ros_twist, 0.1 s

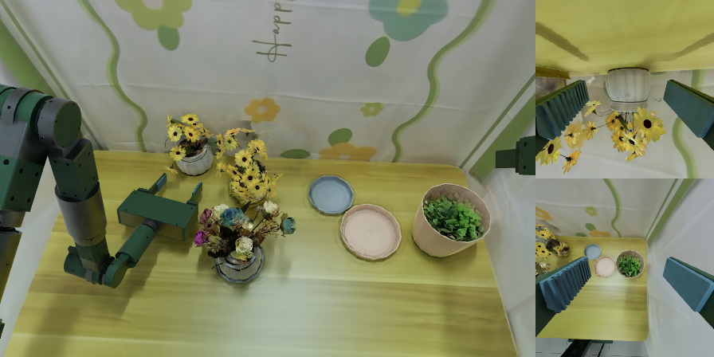R 386 -363 403, 56 2 -83, 4 -100 0, 86. L 541 222 39, 92 -19 -35, 21 98 2, 86. Camera 64 -17 818, 55 3 -84, 6 -100 0

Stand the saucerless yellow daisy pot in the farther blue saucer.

right_twist: {linear: {x: 0.000, y: 0.000, z: 0.000}, angular: {x: 0.00, y: 0.00, z: 0.00}}
right_gripper: {position: 0.086}
left_twist: {linear: {x: 0.028, y: 0.000, z: -0.002}, angular: {x: -0.08, y: 0.03, z: 0.25}}
left_gripper: {position: 0.086}
